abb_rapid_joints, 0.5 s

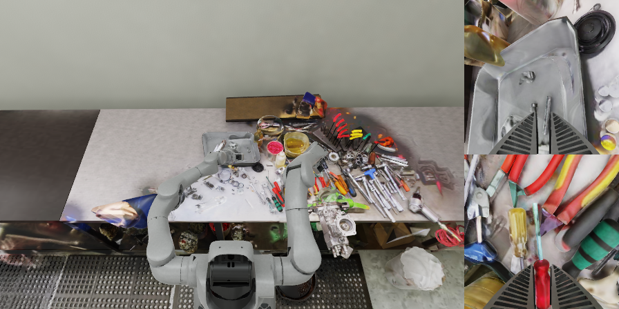R joints 51 3 142 -63 -28 -5 -41, 658 -407 49, 30 1 -95, -67 71 -20, 21. L joints -20 19 92 -64 -13 27 -27, 740 -20 49, 54 -32 -78, -82 2 -57, 16. Camera -126 -15 1429, 53 2 -84, 1 -100 -2
T_ROB_R: MoveAbsJ [50.6,3.2,142.2,-63.2,-28.1,-5.3,-40.8], vmax, fine, tool0;
T_ROB_R: g_MoveTo 21.4;
T_ROB_L: MoveAbsJ [-19.9,19.5,92.0,-63.8,-12.6,27.5,-26.6], vmax, fine, tool0;
T_ROB_L: g_MoveTo 16.3;

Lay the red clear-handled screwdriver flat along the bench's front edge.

T_ROB_R: MoveAbsJ [70.3,11.5,141.7,-90.4,-34.2,-16.2,-40.7], vmax, fine, tool0;
T_ROB_R: g_MoveTo 0.0;
T_ROB_L: MoveAbsJ [-26.5,28.5,88.6,-82.1,-19.3,38.9,-34.9], vmax, fine, tool0;
T_ROB_L: g_MoveTo 45.7;
